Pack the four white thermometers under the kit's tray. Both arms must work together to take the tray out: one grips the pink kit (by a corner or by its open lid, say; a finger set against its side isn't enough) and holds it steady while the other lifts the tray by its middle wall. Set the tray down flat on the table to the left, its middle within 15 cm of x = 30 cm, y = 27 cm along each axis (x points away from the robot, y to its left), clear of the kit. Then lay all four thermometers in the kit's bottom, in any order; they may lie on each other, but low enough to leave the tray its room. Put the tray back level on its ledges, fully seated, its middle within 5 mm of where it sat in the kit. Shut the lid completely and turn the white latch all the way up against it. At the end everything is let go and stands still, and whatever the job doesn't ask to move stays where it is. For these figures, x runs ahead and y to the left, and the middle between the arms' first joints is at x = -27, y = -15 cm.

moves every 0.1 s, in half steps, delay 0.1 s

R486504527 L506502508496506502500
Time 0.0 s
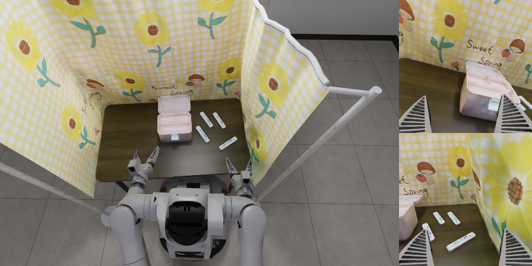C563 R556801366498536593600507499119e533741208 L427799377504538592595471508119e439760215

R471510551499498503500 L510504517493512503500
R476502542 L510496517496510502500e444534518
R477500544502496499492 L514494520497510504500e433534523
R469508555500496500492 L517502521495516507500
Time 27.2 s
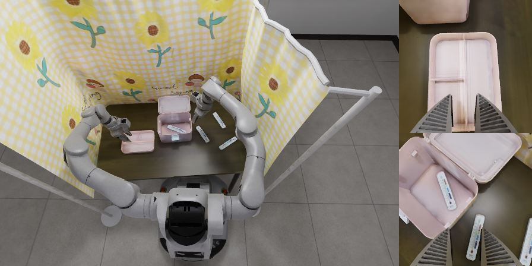C563 R499819437479598504572513568049e552729366 L389838415523597502506500400040e379712342

R533562486498520492500
R526558485498516492500e512524497
R513538489498510496500e510506497
R512528501502508495500
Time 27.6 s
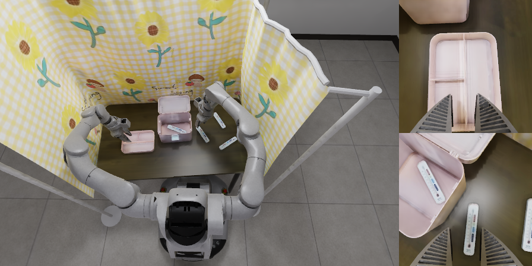C563 R505830434485599505581509558049e554735365 L389838415523597502506500400040e379712342

R507522505503508496500
R502522499501506497500
R499520498502506499500e509494500
R498518501e512488501
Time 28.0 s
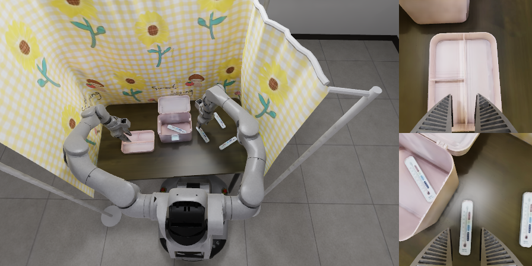C563 R507835433488599507584506555049e554737365 L389838415523597502506500400040e379712342

R505508511504504498500
R499502507
R501508502
R501512502501504497500e503486501
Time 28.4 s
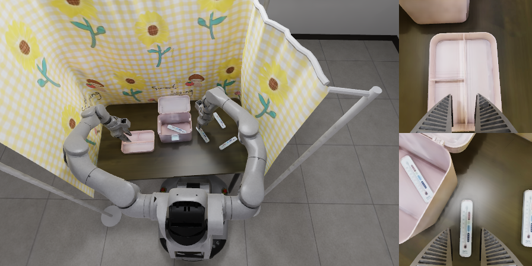C563 R507836434489599508585505553049e556736365 L389838415523597502506500400040e379712342

R502514499e504482503
R497498512
R497502508
R499506503
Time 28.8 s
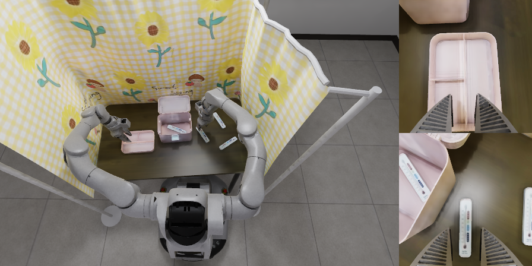C563 R508838434490599508586504552049e556734365 L389838415523597502506500400040e379712342

R501504502
hold
R501504502
R501504502
R501504502
hold
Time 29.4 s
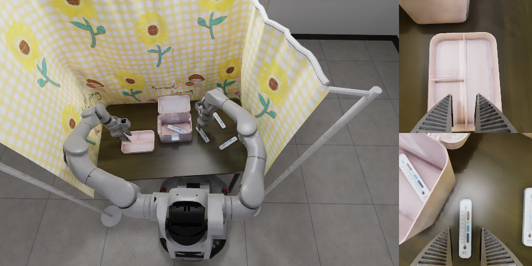C563 R508838434490599508586504552049e556734365 L389838415523597502506500400040e379712342

hold
hold
R499528503503502501500
R498554505504504503500
R500568500502502504500
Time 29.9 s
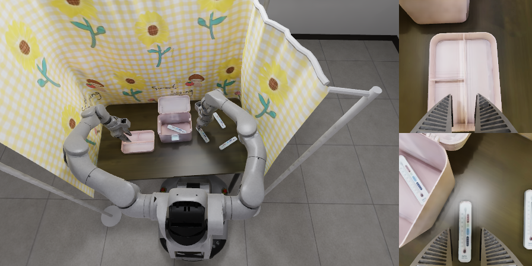C563 R507841435490599510586504551049e557736365 L389838415523597502506500400040e379712342

R501566502502502504500
R501552502
R501542502
R498532501
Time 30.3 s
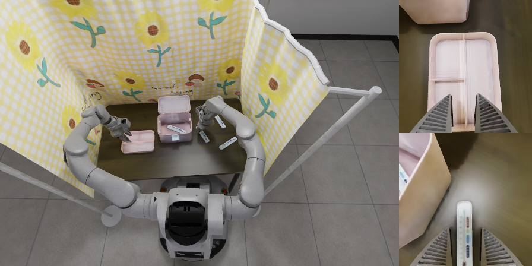C563 R507853436488599511587505550049e557742364 L389838415523597502506500400040e379712342

R497526499
R498520501
R500516500
R500512500
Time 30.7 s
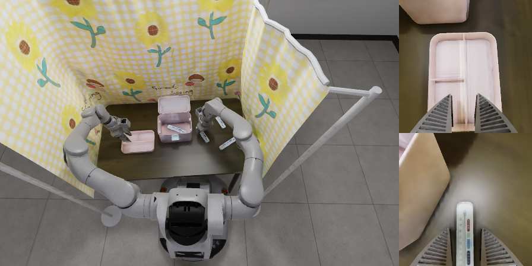C563 R506857436488599511587505550049e554745363 L389838415523597502506500400040e379712342

R500510500
R500506500500500500466
R502504499500500500466
R502504499500500500484
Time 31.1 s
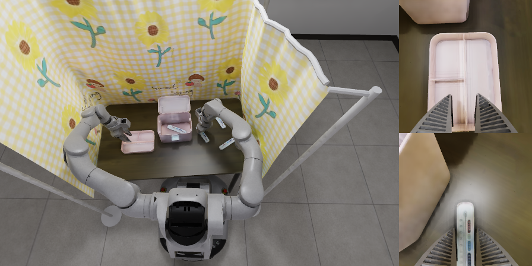C563 R506858436488599511587505550029e554745363 L389838415523597502506500400040e379712342

R502504499500500500488
R502502499500500500488
R502502499502500499488
R502476499
R502450499
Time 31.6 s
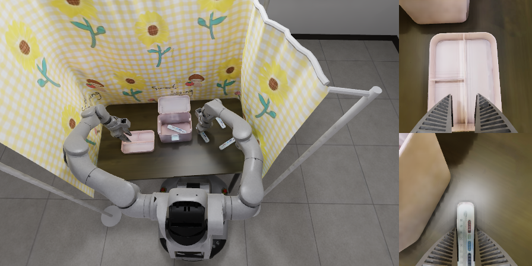C563 R506858436488599512586505550027e555745363 L389838415523597502506500400040e379712342

R501422502
R502408504
R502438504
R500474504
